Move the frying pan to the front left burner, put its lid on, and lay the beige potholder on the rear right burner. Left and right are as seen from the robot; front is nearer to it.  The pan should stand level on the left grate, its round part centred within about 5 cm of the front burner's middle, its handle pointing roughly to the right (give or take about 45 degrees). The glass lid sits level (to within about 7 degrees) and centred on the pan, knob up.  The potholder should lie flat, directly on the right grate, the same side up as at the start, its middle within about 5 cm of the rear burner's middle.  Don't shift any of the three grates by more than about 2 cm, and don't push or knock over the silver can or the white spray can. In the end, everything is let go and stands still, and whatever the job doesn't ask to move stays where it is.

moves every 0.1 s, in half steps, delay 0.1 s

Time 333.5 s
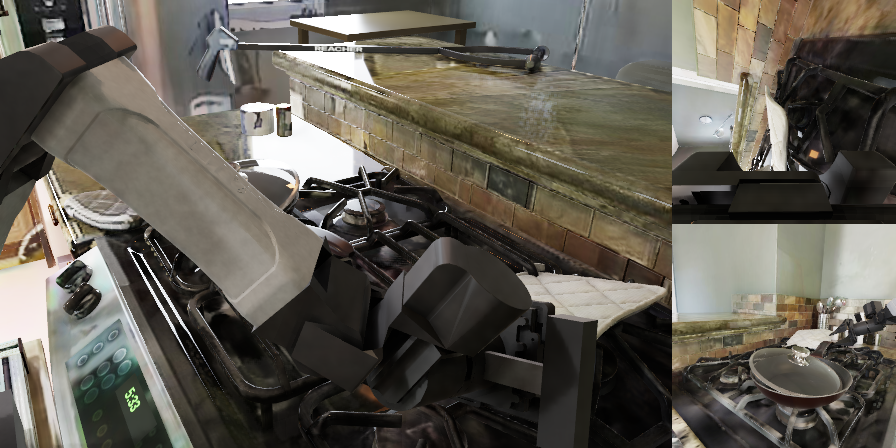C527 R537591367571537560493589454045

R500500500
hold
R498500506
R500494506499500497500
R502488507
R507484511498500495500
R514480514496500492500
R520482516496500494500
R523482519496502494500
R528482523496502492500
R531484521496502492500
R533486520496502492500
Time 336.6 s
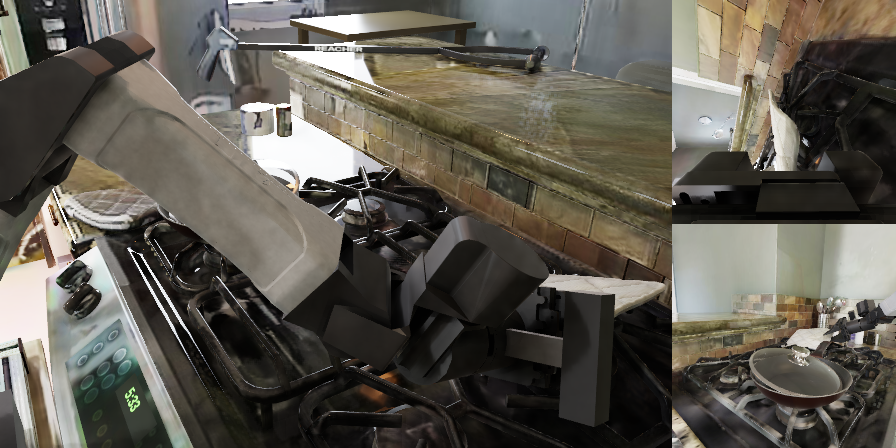C527 R542590372572536559495588453020

R496502501500498500490
R496502501500498500492
R496502501500498500492
R496502501500498500492
R496502501
R497502501
R497502501
R497502501
hold
R497502501
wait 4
R501498496503500499492
R503494492
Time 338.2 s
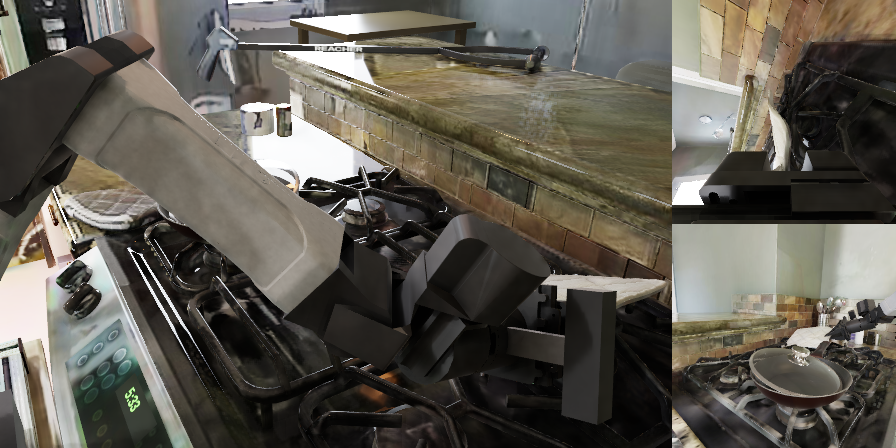C527 R542589372572535559496588453009

R502496494
R506492494505502498492
R510490491506502496492
R511490487508504496492
R513492481509506499493
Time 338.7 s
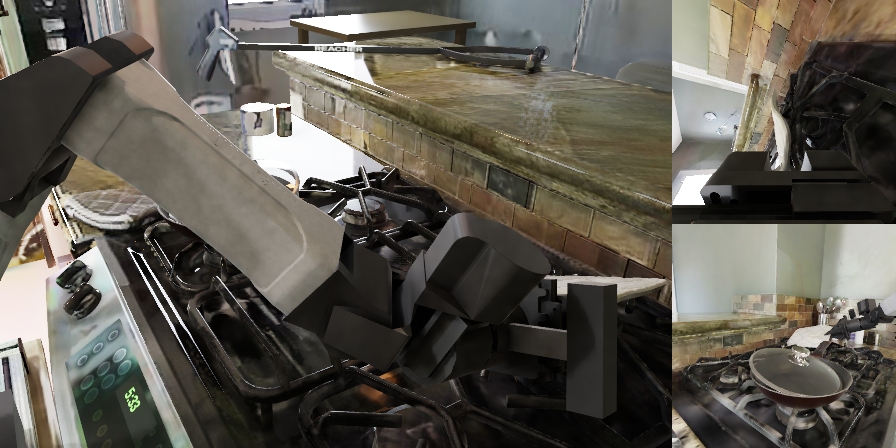C527 R542587372572532562501589454008

R516492478509508499493
R518490474508510501493
R519488471509512499493
R521484469509512499493
R524482468509512499493
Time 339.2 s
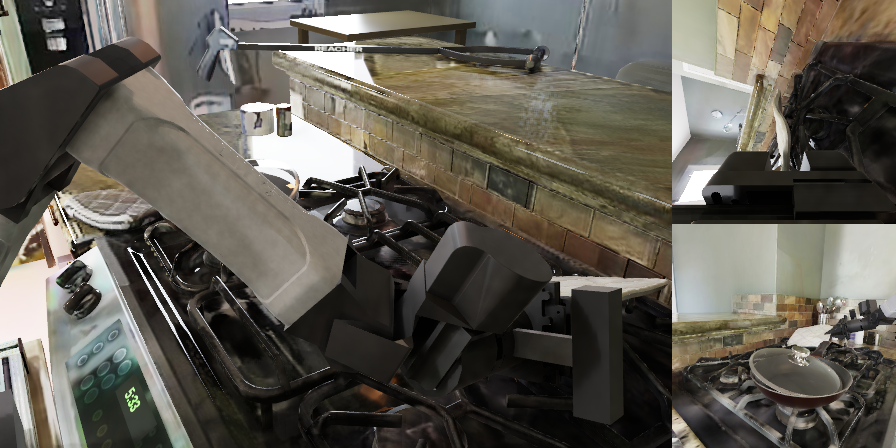C527 R543587372571528564504590457008

R525480466511514500494
R527476465510514497494
R527472465510514495494
R528470463510514495494
R529470461510514495494
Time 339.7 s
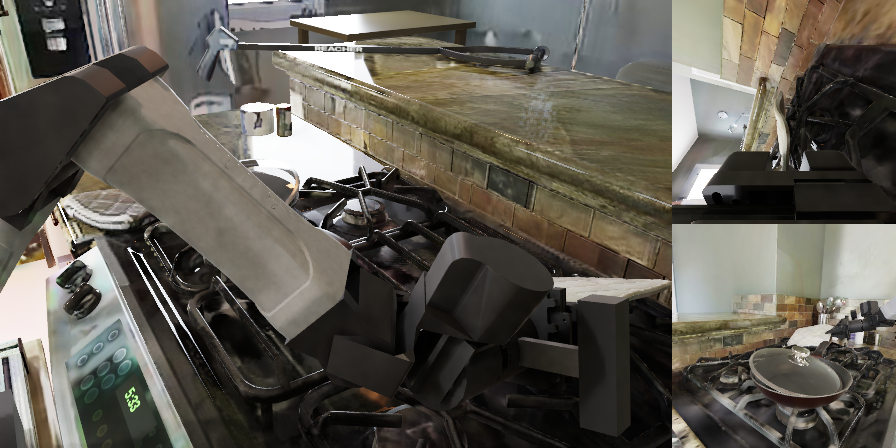C527 R544586370572523566506592461007

R529468459510514497494
R528474470508512496495
R526478475506510494495
R524480479506508494495
R523478476506508494495
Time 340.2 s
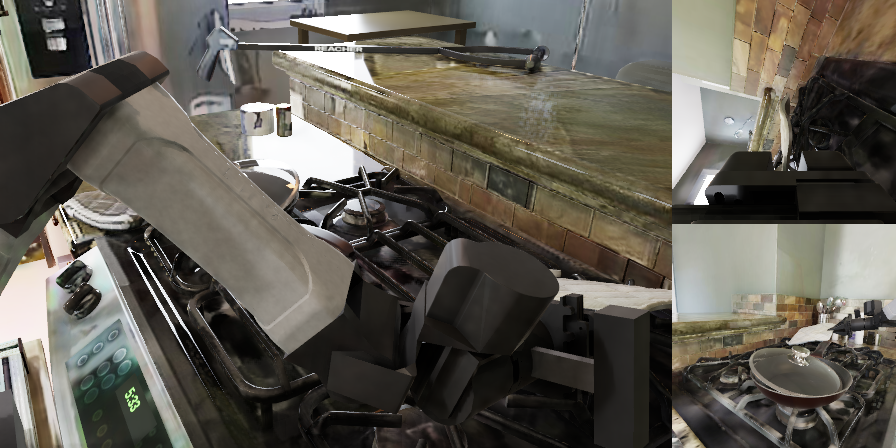C527 R546582366575518563507594465006

R523476476506506494495
R520476480506506494495
R518480485504504495495
R514484490503504497495
R513486492
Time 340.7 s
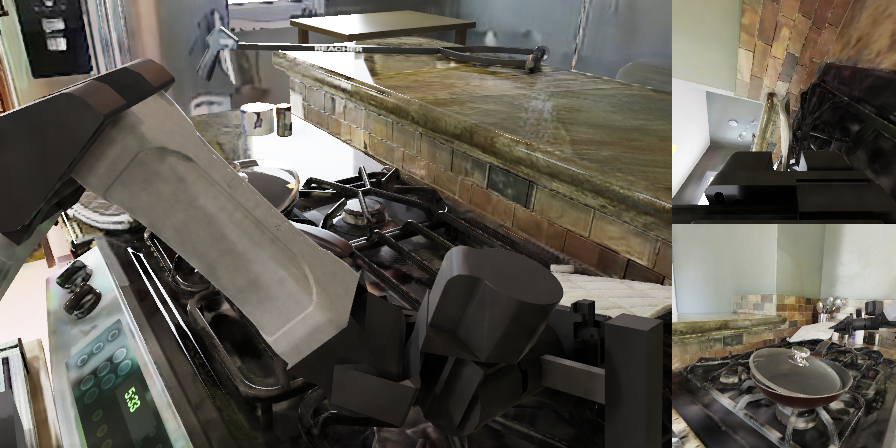C527 R548581364576515563508594468006

R514486490
R514486490
R512488491
R507492492
R504496495
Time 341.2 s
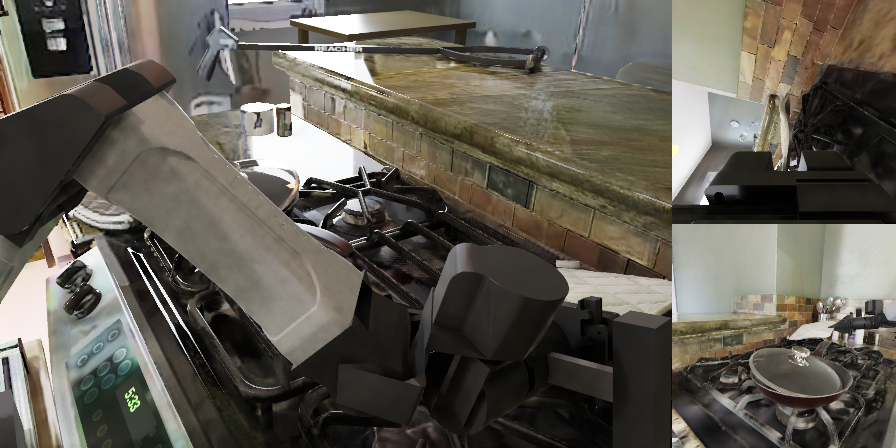C527 R549579363577514563509594468006

R503500497
hold
hold
hold
hold
hold
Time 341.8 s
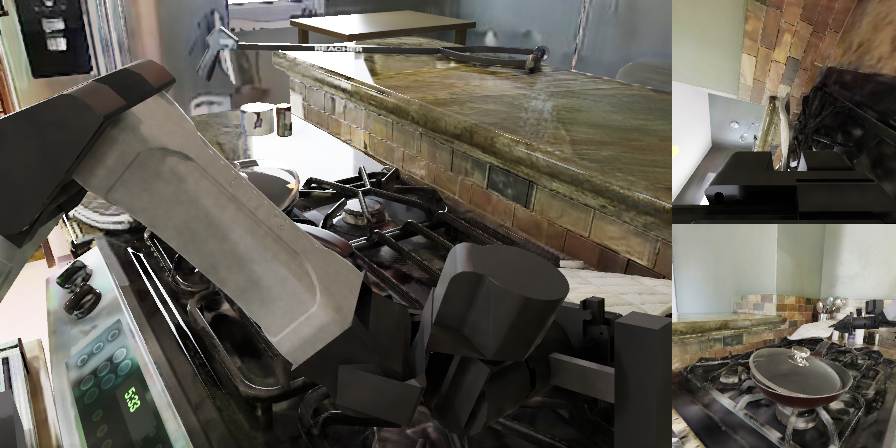C527 R549579363577514562508595468006

hold
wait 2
R505494504504502501496
R509490510507504505495
R521484518517512512495
R531482526523518519496
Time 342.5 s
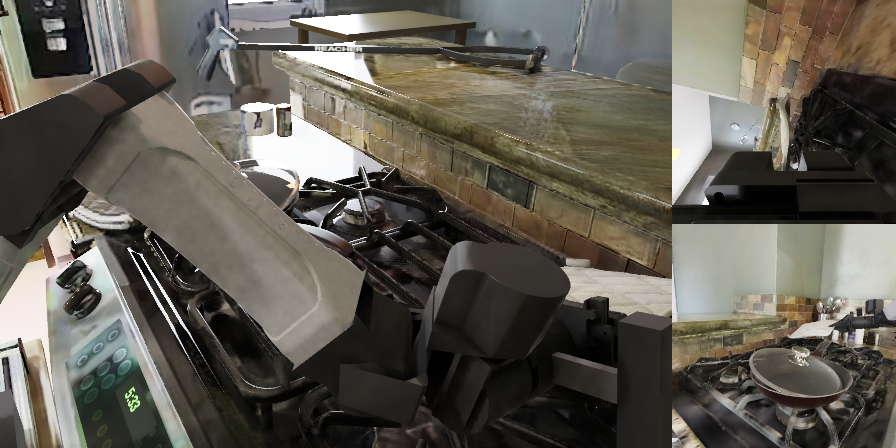C527 R550578362579513560507595470006

R538494537529520525496
R542508543535522527495
R536532536531518526495
R527544525525516524495
R521538514517512517495
